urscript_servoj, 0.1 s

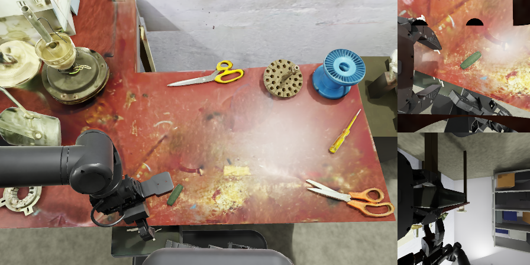R joints 16 -27 47 -82 104 -20 -41, 106 100 -72, 24 97 0, 1 0 100, 56. L joints -92 54 -116 -133 106 66 29, 194 164 -5, -10 -4 -99, -93 -34 11, 103. Camera 150 8 844, 33 0 -94, 0 -100 0
servoj([0.2716, -0.4637, 0.8190, -1.4336, 1.8131, -0.3559, -0.7110]) # right
rq_move(121) # right
servoj([-1.5985, 0.9492, -2.0203, -2.3197, 1.8572, 1.1522, 0.5020]) # left
rq_move(12) # left

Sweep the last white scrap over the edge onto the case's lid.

rq_move(160) # right
servoj([-1.5494, 0.9426, -2.0229, -2.3701, 1.9339, 1.1225, 0.6311]) # left
rq_move(15) # left
